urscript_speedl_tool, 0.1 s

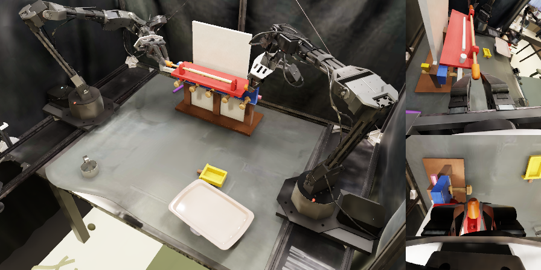R 164 601 888, -23 96 14, -48 1 -88, 18. L -137 609 1059, 65 48 -59, -45 -39 -80, 17. Camera 855, 0 68 74, 100 0 0

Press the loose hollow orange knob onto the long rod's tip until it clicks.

speedl(in_tool([0.000, 0.000, 0.000, 0.00, 0.00, 0.00]), a=5) # right
rq_move(255) # right
speedl(in_tool([0.004, 0.000, 0.007, 0.00, 0.00, 0.00]), a=5) # left
rq_move(255) # left
